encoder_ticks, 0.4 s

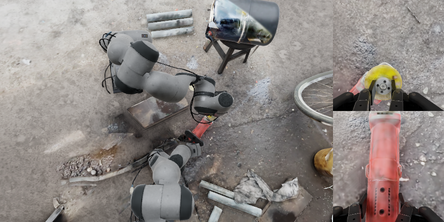R joints 81 38 -7 -138 32 204 2, 269 -3 28, 38 33 -87, 65 -76 0, 53. L joints 84 -39 -128 -122 -44 140 -100, 416 120 99, 4 3 -100, 99 -10 4, 29. Camera 88 -129 1465, 4 23 -97, 98 -18 0
2968,2485,1964,483,2414,4367,2076,53,3006,1609,594,659,1546,3635,916,29

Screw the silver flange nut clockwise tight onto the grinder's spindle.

2968,2485,1964,483,2414,4367,2076,13,3039,1625,560,657,1570,3652,1114,0
